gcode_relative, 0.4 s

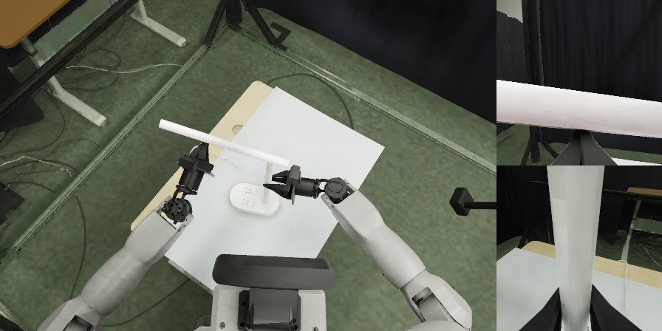R 528 -15 202, 17 98 -14, 99 -17 1, 22. L 574 163 378, 89 -33 30, -34 -94 -1, 0. Camera 27 35 1374, 43 1 -90, 4 -100 1

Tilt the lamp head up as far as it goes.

T1 G91 G1 X0.0 Y0.2 Z0.9 A0.0 B0.0 C0.0 S0.0
T2 G91 G1 X-1.9 Y-10.5 Z37.2 A0.0 B0.3 C0.1 S0.0
